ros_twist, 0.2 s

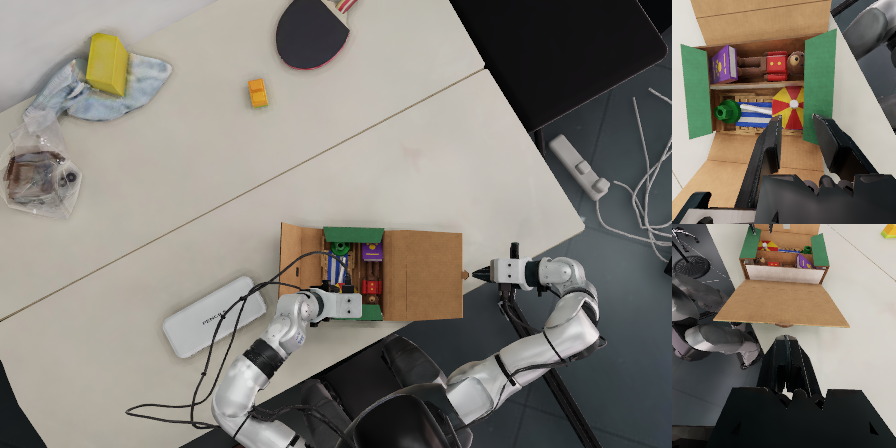R 148 -288 84, 41 67 -62, 85 -53 0, 0. L 244 -22 60, -14 -43 -89, -87 49 -10, 34. Camera 223 -8 1354, 12 -7 -99, -50 -87 0

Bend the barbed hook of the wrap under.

right_twist: {linear: {x: 0.013, y: 0.025, z: -0.003}, angular: {x: 0.01, y: 0.02, z: 0.01}}
right_gripper: {position: 0.000}
left_twist: {linear: {x: 0.000, y: 0.000, z: 0.000}, angular: {x: 0.00, y: 0.00, z: 0.00}}
left_gripper: {position: 0.034}
